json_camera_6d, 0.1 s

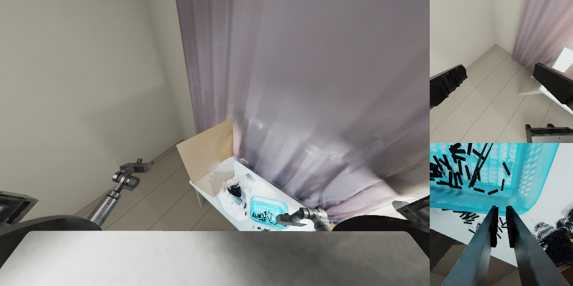R 497 589 991, 1 66 75, 100 6 -7, 11. L -521 151 1039, 1 -11 99, 100 0 -1, 96. Base. Camera 1237, -1 -66 -75
{"right": {"position": [0.497, 0.589, 0.991], "rotation": [0.094, -0.747, 0.658, 0.996, 0.064, -0.070], "gripper": 0.011}, "left": {"position": [-0.521, 0.151, 1.039], "rotation": [-0.002, -0.994, -0.107, 1.000, -0.001, -0.010], "gripper": 0.096}, "base": [0.000, 0.000, 0.000]}

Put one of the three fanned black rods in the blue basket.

{"right": {"position": [0.494, 0.596, 0.964], "rotation": [0.016, -0.751, 0.660, 1.000, 0.005, -0.018], "gripper": 0.010}, "left": {"position": [-0.521, 0.151, 1.039], "rotation": [-0.002, -0.994, -0.107, 1.000, -0.001, -0.010], "gripper": 0.096}, "base": [0.000, 0.000, -0.001]}
